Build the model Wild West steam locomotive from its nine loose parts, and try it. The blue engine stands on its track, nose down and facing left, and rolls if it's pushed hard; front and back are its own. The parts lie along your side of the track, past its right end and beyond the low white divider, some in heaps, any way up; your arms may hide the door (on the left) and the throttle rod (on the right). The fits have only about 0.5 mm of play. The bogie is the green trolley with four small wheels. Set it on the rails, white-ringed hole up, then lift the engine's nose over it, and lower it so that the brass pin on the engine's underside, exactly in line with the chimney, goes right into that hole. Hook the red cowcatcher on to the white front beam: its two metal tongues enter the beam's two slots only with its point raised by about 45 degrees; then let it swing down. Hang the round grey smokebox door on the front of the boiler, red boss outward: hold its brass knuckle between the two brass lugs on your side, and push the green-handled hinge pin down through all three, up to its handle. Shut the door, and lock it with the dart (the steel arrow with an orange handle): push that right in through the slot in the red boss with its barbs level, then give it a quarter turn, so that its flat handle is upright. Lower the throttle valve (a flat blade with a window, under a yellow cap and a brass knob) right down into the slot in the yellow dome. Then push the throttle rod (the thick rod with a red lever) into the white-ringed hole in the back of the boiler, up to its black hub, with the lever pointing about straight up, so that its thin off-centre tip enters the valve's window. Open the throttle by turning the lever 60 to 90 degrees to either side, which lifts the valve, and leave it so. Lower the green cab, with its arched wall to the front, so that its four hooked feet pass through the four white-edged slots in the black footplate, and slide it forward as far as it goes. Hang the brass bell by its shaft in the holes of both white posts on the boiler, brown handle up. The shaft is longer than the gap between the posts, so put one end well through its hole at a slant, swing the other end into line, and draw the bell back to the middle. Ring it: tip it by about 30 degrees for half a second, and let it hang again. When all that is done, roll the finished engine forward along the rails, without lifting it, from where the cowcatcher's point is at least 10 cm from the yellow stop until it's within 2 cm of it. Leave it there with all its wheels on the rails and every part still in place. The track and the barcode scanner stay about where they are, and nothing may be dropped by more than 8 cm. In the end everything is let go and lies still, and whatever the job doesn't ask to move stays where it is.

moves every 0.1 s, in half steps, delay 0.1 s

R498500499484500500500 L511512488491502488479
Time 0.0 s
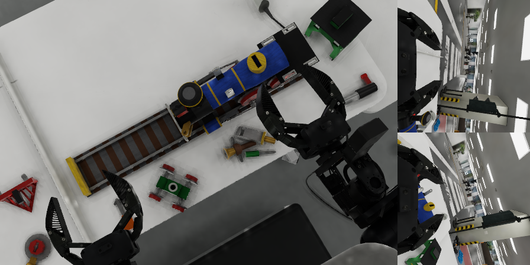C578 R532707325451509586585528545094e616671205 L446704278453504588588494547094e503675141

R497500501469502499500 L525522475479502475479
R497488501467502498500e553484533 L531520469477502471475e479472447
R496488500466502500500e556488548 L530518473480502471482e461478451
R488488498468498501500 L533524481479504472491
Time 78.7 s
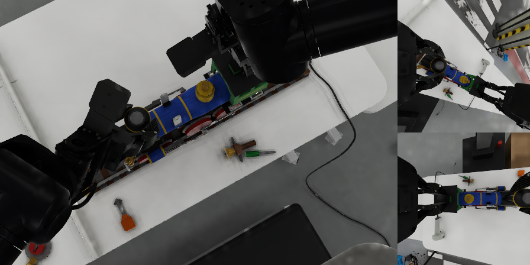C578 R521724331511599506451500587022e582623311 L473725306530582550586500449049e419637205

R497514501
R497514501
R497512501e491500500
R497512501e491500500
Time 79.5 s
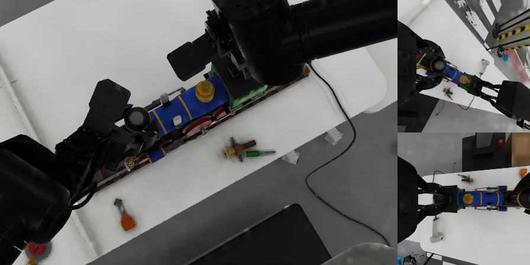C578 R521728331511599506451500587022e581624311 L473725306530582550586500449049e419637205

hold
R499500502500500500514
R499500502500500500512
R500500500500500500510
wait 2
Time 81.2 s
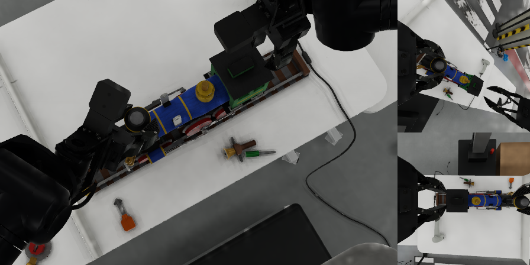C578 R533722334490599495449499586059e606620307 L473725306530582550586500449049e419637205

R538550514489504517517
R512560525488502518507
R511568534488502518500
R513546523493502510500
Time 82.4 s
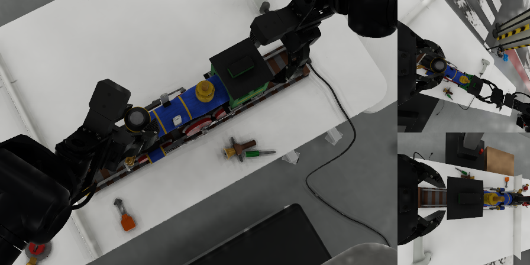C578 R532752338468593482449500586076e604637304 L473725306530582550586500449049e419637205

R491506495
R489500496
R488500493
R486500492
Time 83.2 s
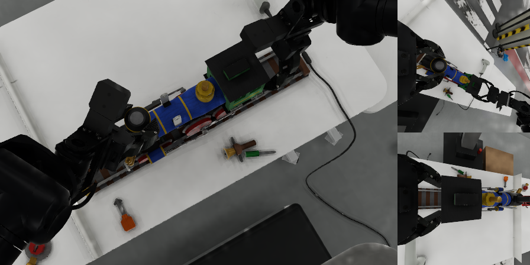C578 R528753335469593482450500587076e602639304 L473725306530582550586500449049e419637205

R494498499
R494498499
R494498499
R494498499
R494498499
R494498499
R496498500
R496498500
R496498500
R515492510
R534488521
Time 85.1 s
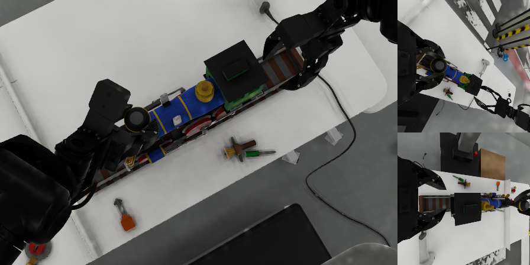C578 R539744329460590481454498589054e619632299 L473725306530582550586500449049e419637205

R527538433494504503472
R528538436495504504477
R528538436496504503483
R519538435495506504486
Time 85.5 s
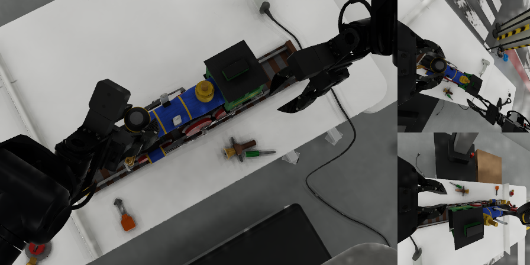C578 R542751316455587480456498590028e624634296 L473725306530582550586500449049e419637205

R511538438494506506491e516522479
R514538441494504503494e512524482
R512524466
R495518484496502503500
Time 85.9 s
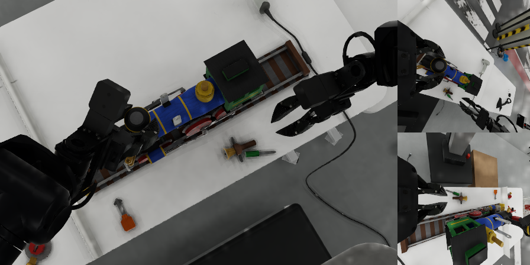C578 R542757306451585479459500591020e625637293 L473725306530582550586500449049e419637205

R480516491497504505500
R485520490
R490518493497502501500
R493514496
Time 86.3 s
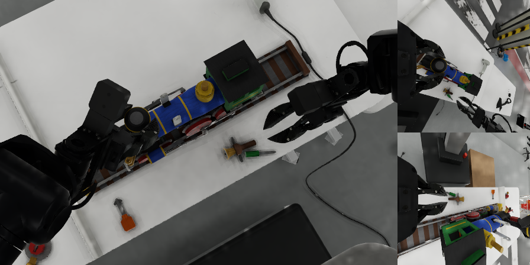C578 R536759304448582478461500592020e623640293 L473725306530582550586500449049e419637205

R496512498500504500500
R497510496
R499512493497502501500
R496512495
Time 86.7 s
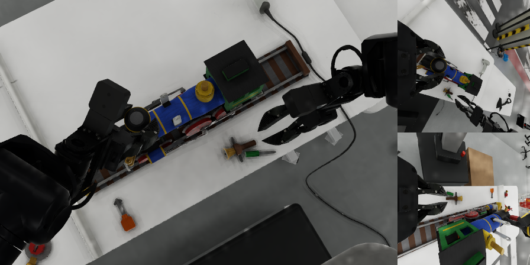C578 R534760303446581478462500593020e622641293 L473725306530582550586500449049e419637205

R501512498
R504508500
R508506502
R511506501
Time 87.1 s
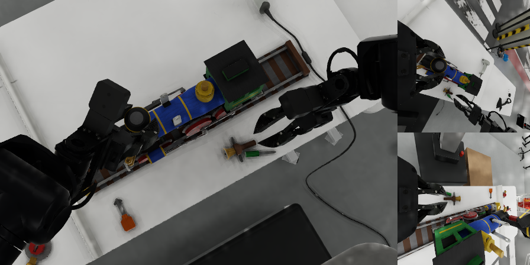C578 R533761302446581478462500593020e621643293 L473725306530582550586500449049e419637205

R511506501
R511504501
R510504503
R508504502
R506504501
R504502500
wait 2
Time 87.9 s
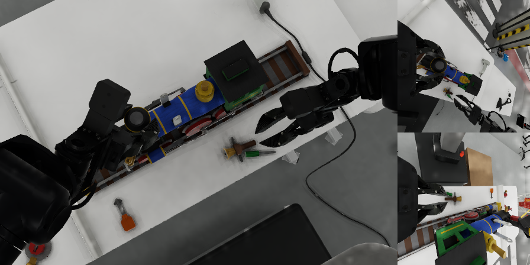C578 R533762302446581478463500593020e620643293 L473725306530582550586500449049e419637205

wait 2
R489514496
R481526492499498502500
R477526488
R486518492
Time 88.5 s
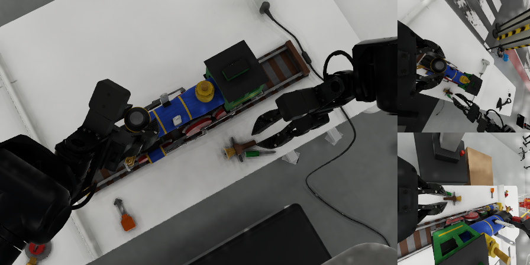C578 R531766302446581478462500593020e618645293 L473725306530582550586500449049e419637205

R488514493
R489514494
R488514493
R491508495
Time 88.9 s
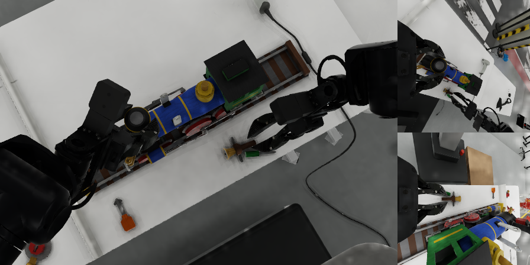C578 R529768301446581478462500593020e616648293 L473725306530582550586500449049e419637205

R491508495
R491510495
R488512493
R491510495
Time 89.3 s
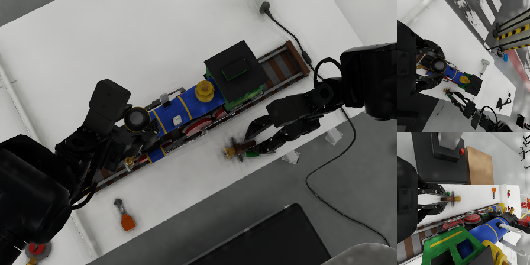C578 R528770300446581478462500593020e614649293 L473725306530582550586500449049e419637205

R493504496501500503480
R496500498501500503480
R499500497500500500487
R498500499500500500489
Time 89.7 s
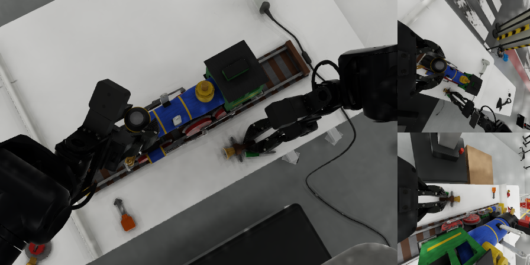C578 R527771300445581478462500593012e614650293 L473725306530582550586500449049e419637205

R498500499500500500489
R498500499500500500489
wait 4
R497470501502496501490
R496438500504494502490
R484420509513486509490
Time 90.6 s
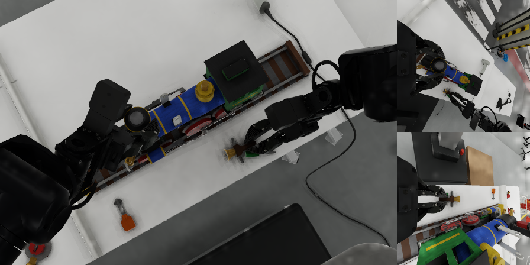C578 R527766299446581478460499592012e616647294 L473725306530582550586500449049e419637205

R475422512522476514490
R472424510524474515490
R475424509522474514490
R475424509522474514490
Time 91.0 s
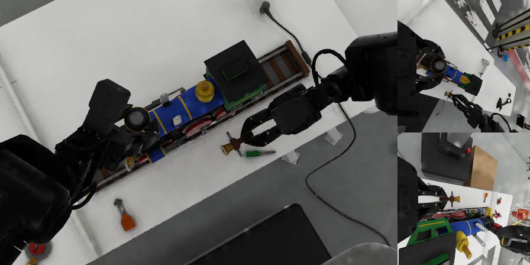C578 R523751301442579480445480581012e621639295 L473725306530582550586500449049e419637205

R474424511524474515490
R475424509524474515490
R475424509524474515490
R474424511524474515490
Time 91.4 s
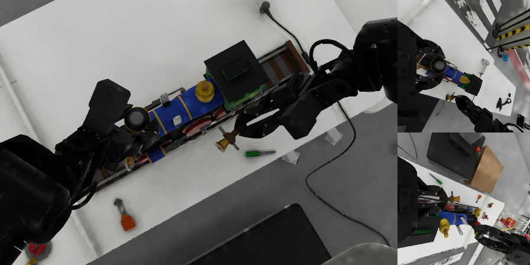C578 R518737303438577483434461564012e625634295 L473725306530582550586500449049e419637205

R475422512523474512490
R475426512525474513490e515486494
R473430512524474515490e510490494
R475442509523476512490
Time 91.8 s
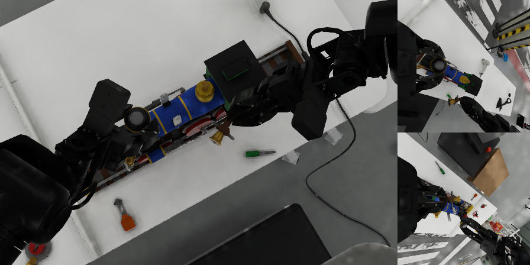C578 R513722305434573483428445542012e627630295 L473725306530582550586500449049e419637205

R475450512526476512490
R473456512526474514490
R472462514526476514490
R471474516526478512490
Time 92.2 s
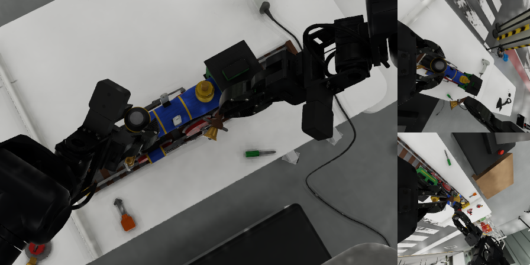C578 R509715307431571485428433517012e626629296 L473725306530582550586500449049e419637205

R468480512527476513490
R467488514527476513490
R469492515526478512490
R469494515528478511490
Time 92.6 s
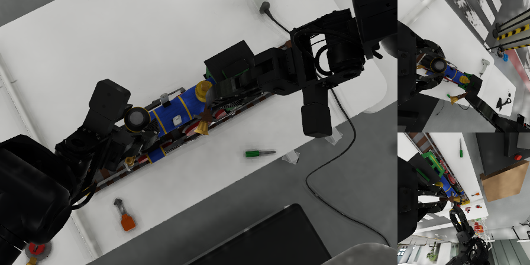C578 R502713309427567486433426490012e622630298 L473725306530582550586500449049e419637205

R470494513528478511490
R469494511526478512490
R470496513528478511490
R474496513528478511490
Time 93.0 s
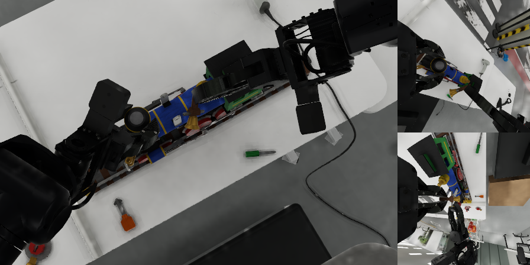C578 R496713312424564488443426464012e618631300 L473725306530582550586500449049e419637205

R476494510528480511490
R482496508529480509490
R482496504528480511490
R485496503528480511490e499512497
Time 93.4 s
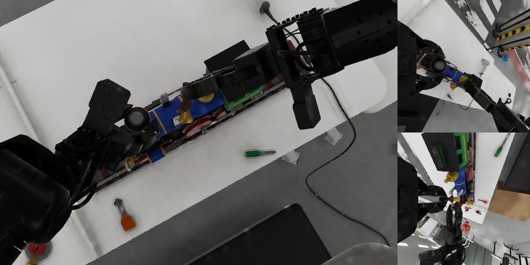C578 R492712314421561490456433440012e616632301 L473725306530582550586500449049e419637205

R488498500529482509490e503512495
R489496499529482509490
R492496498529482509490
R496498500529482509490
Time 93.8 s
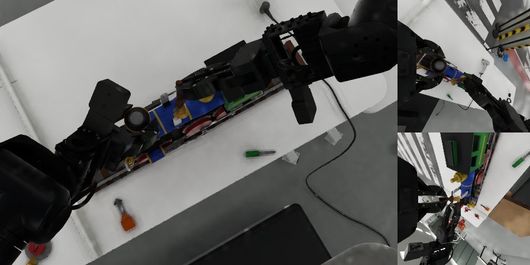C578 R490711315418557493470447421012e617633300 L473725306530582550586500449049e419637205

R498500499530482507490
R500500500530484507490
R498500499529482509490
R498502499529482509490
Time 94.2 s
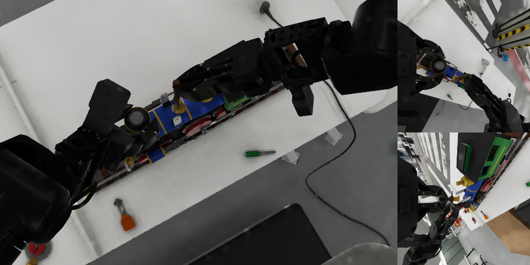C578 R489711315416553494485466407012e618634299 L473725306530582550586500449049e419637205

R499502502530484507490
R499502502530484507490
R497500501529482509490
R499502502529482509490
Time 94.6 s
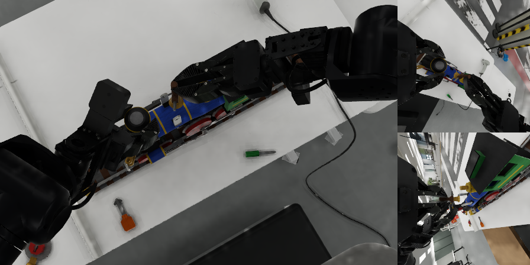C578 R488711315413549494500488401012e618635299 L473725306530582550586500449049e419637205

R498504504530484507490
R499502502516492504490
hold
hold
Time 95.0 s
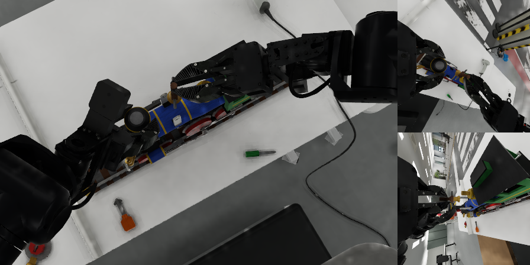C578 R488711315412547494507501400012e618636298 L473725306530582550586500449049e419637205

hold
R501506503499500497490
R501512503498498495490
R499510502
R498508504
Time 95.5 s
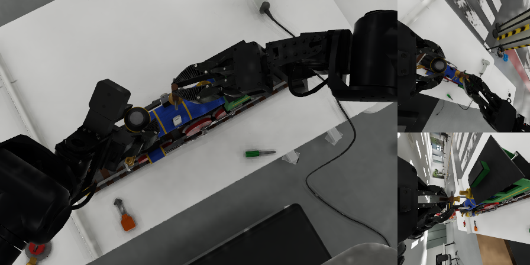C578 R488713315413549493508500400012e617636299 L473725306530582550586500449049e419637205

R499512502
R500512500
R500514500
R500514500
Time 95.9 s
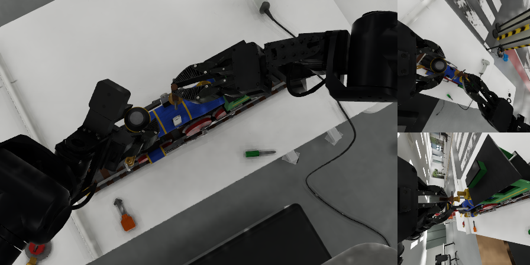C578 R488715316413549493508500400012e616637299 L473725306530582550586500449049e419637205

R501512498
R500512500
R498514499
R500514500
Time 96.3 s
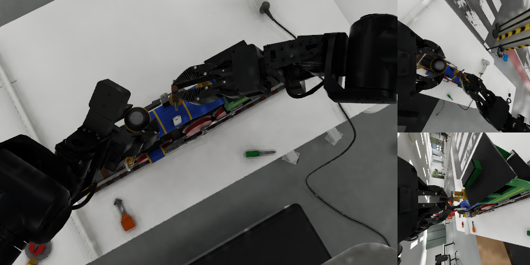C578 R488718316413549493508500400012e615638299 L473725306530582550586500449049e419637205

R500514500
R500514500
R501512498
R499512497498496499490
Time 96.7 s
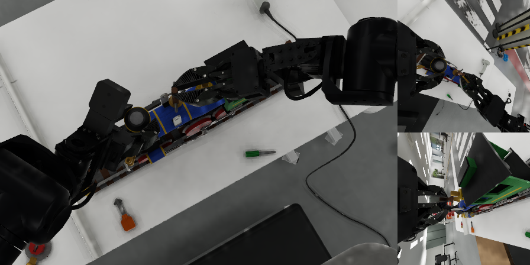C578 R488720316413549493508500400012e614640299 L473725306530582550586500449049e419637205

R497510496498492499490
R495506497500484500490
R492500498502478501490
R494500499502486501490
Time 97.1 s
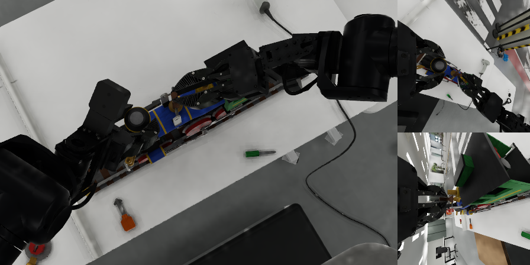C578 R487722314414549482520499402012e612641299 L473725306530582550586500449049e419637205

R496500498500494500490
R499500493
R500500491501498498490
R501500494
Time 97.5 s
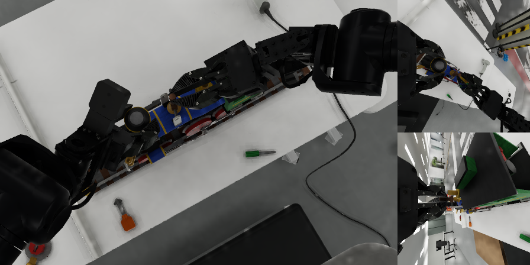C578 R487722313415549480522499403012e610641300 L473725306530582550586500449049e419637205

hold
hold
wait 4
R501502494502498501507
R504502489
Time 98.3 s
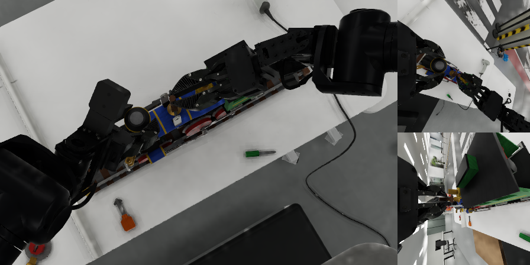C578 R487722312415549480523500403012e610641300 L473725306530582550586500449049e419637205

R504504489
R504504489500498500500
R505504487500496500500
R505504487
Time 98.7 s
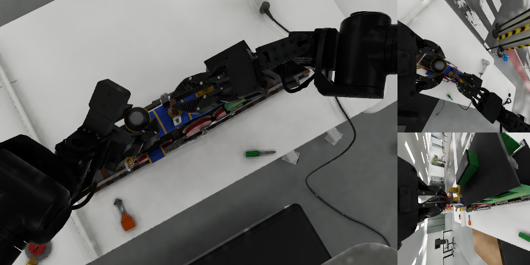C578 R487722310415549479525501403012e610641300 L473725306530582550586500449049e419637205

R502504492500488500500
R500504496500478500500
R496504498500476500500
R496504500500476500500
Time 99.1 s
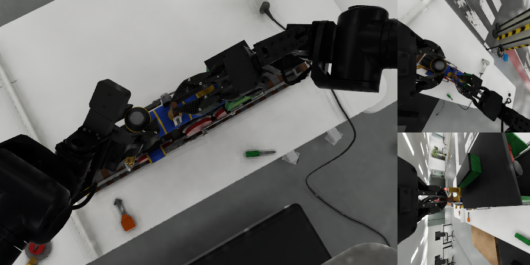C578 R488722309418548468537501407012e607642301 L473725306530582550586500449049e419637205

R496504500500476500500
R495502502500478500500
R494502506500488500500
R495502509
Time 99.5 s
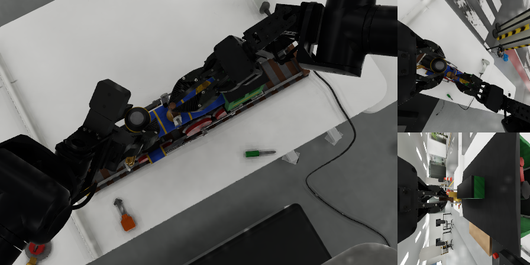C578 R487722309424548456550501414012e601643302 L473725306530582550586500449049e419637205

R495500509
R494500511
R494500515
R493498517
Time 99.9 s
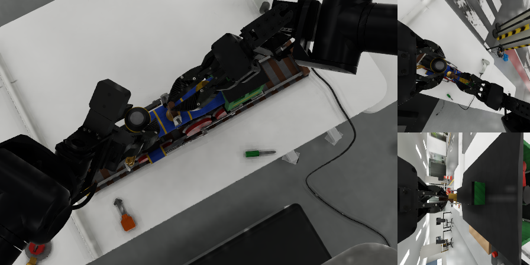C578 R486722310424548456551501414012e599644302 L473725306530582550586500449049e419637205

R495498513
R496500511
R497500510
R497500510
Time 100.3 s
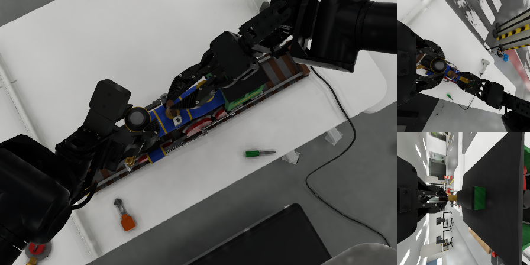C578 R486722310425548455551501414012e598644302 L473725306530582550586500449049e419637205

R497500510
R497500510
R498500508
R498500508
R497498510
R499496511
R499498511
R497498510
R499498506
R500498504
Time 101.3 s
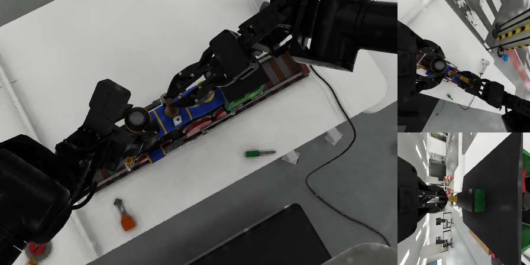C578 R486722311424548456551501414012e598644303 L473725306530582550586500449049e419637205

R500498504
R500498504
R500498504
hold
R499498502500502500514
R499498502500502500508
R500500496498498499505
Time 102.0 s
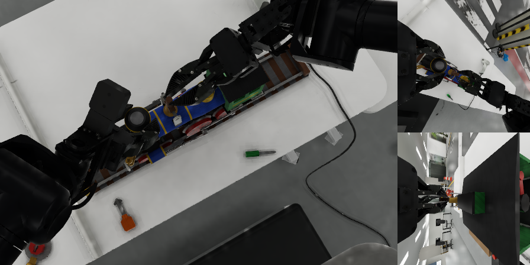C578 R485721312424548457549501413020e598644303 L473725306530582550586500449049e419637205

R501502494
hold
hold
R515496506506500489500
R529492514511502479500
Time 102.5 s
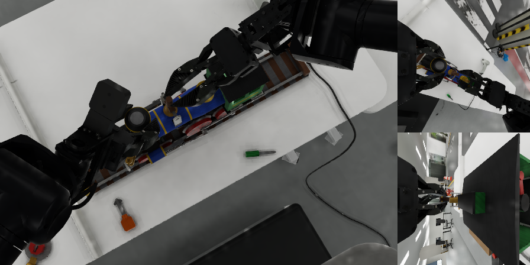C578 R487722312426552457550500413020e599642303 L473725306530582550586500449049e419637205

R520486513509500487500
R504490502504498497486
R504502497501500498486
R503502499498500499490
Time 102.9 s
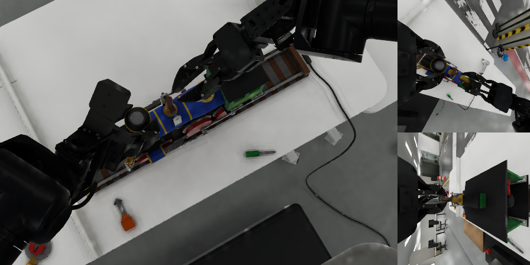C578 R489720314429558460549501413008e601638304 L473725306530582550586500449049e419637205

hold
hold
hold
hold
